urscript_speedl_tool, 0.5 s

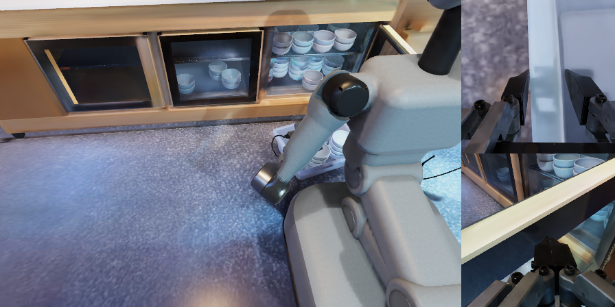R 764 619 978, -77 40 50, 55 0 84, 0. L 290 1087 911, -15 87 47, 95 0 30, 34. Camera 1198, 0 77 64, 100 0 0

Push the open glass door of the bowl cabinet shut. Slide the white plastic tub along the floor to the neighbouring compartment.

speedl(in_tool([0.020, -0.034, 0.043, -0.01, 0.00, 0.00]), a=5) # right
rq_move(255) # right
speedl(in_tool([0.014, -0.058, 0.005, -0.02, 0.01, 0.02]), a=5) # left
rq_move(204) # left
